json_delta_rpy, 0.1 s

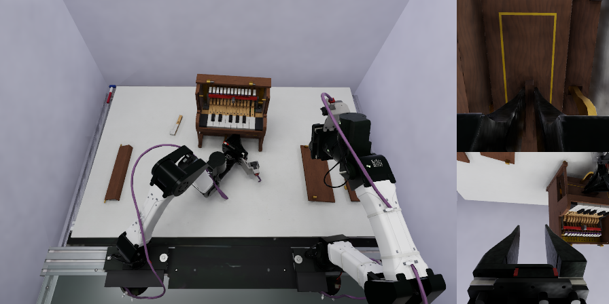R 288 -252 276, 80 15 -59, -18 98 0, 36. L 449 -26 80, 80 -59 3, 4 0 -100, 8. Camera -159 19 971, 51 -1 -86, 1 -100 1

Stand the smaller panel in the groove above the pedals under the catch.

{"right": {"grip": 0.39}, "left": {"position": {"x": 0.3, "y": 0.0, "z": 0.0}, "grip": 0.00}}
